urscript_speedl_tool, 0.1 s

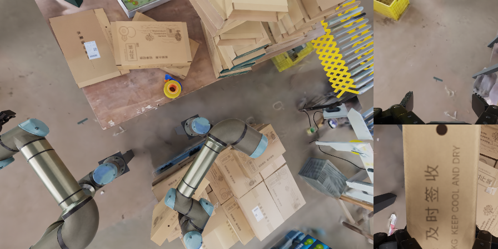R 174 963 -437, 1 100 1, 75 0 -66, 72. L -679 880 59, -28 94 21, 61 0 79, 86. Camera 1509, 21 97 7, 98 -21 0

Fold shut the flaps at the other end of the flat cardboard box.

speedl(in_tool([-0.019, 0.257, 0.076, 0.04, 0.00, 0.45]), a=5) # right
rq_move(108) # right
speedl(in_tool([0.000, 0.000, 0.000, 0.00, 0.00, 0.00]), a=5) # left
rq_move(1) # left
